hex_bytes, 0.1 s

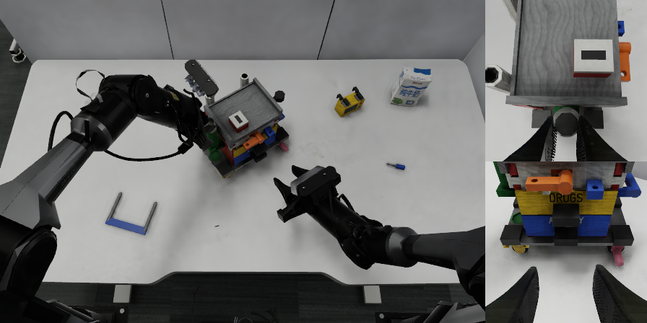R 91 724 307, -53 43 73, 81 0 59, 40. L -74 645 388, 42 86 29, 56 1 -83, 14. Camera 840, 0 90 43, 100 0 0

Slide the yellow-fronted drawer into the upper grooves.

8008008008008008009A07FE802804800800800FFF
